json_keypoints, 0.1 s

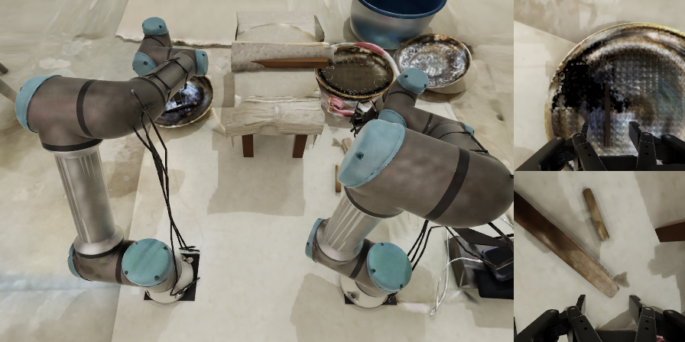R 487 -337 114, 16 14 -98, 47 86 20, 64. L 678 364 90, -1 0 -100, 93 38 -1, 59. Camera -175 19 986, 50 2 -87, 2 -100 -1
{"right": {"points": [467.4, -353.8, 231.2, 466.7, -372.7, 105.4, 506.5, -300.4, 122.6]}, "left": {"points": [678.8, 363.3, 210.3, 714.7, 378.5, 90.1, 641.4, 348.7, 90.5]}}

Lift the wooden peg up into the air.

{"right": {"points": [386.6, -291.9, 192.4, 382.1, -325.2, 69.7, 404.5, -243.7, 76.0]}, "left": {"points": [678.7, 363.3, 210.1, 714.4, 378.4, 89.9, 641.4, 348.8, 90.3]}}
